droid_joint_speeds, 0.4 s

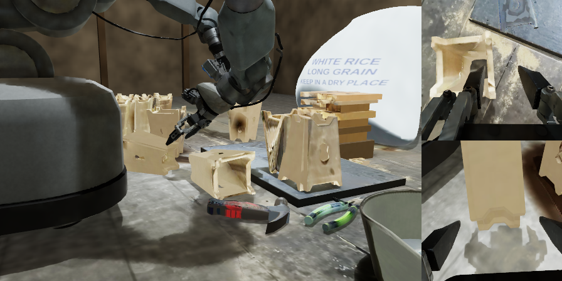R joints -26 68 -54 68 4 12 -57, 225 83 93, -45 57 -68, 78 62 0, 97. L joints 10 -37 38 -52 -19 9 59, 566 392 212, 22 -38 -90, -90 -42 -4, 41. Camera -80 -835 298, 40 89 -21, 91 -41 0

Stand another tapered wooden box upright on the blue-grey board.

[0.00, 0.00, 0.00, 0.00, 0.00, 0.00, 0.00, 0.04, 0.01, -0.04, 0.00, 0.11, 0.01, 0.00, -0.04, 0.59]
